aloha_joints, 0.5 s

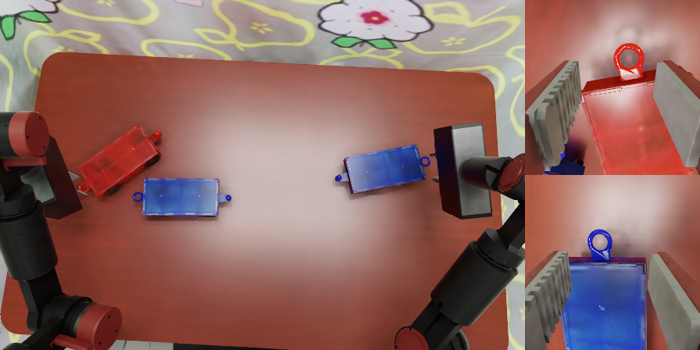R joints 131 -113 -69 -96 -39 109 57, 436 -328 97, 23 -14 -96, -97 -12 -22, 37. L joints -118 -108 93 -98 19 129 -115, 411 355 79, -5 1 -100, 90 44 -4, 36. Camera 294 2 805, 18 0 -98, -1 -100 0
[-2.062, -1.887, 1.620, -1.704, 0.339, 2.251, -2.012, 0.51, 2.279, -1.966, -1.198, -1.676, -0.688, 1.904, 0.990, 0.53]

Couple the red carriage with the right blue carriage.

[-2.061, -1.893, 1.613, -1.692, 0.370, 2.237, -2.042, 0.51, 2.363, -1.940, -1.177, -1.518, -0.723, 1.925, 1.006, 0.52]
